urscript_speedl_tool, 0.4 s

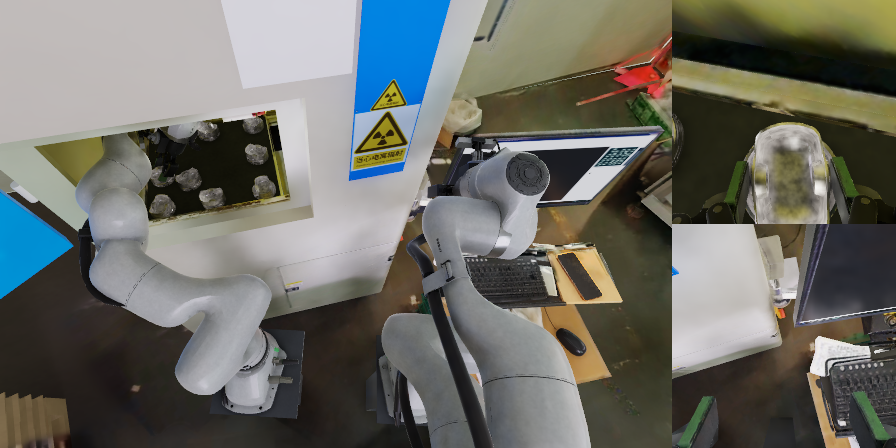R 309 739 489, 1 89 46, 100 0 -2, 86. L -587 1005 747, -56 76 -33, -48 3 88, 57. Camera 1365, 2 88 48, 100 -2 0

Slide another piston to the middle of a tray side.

speedl(in_tool([0.000, 0.000, 0.000, 0.00, 0.00, 0.00]), a=5) # right
rq_move(0) # right
speedl(in_tool([0.025, 0.025, -0.040, -0.06, 0.00, 0.07]), a=5) # left
rq_move(208) # left
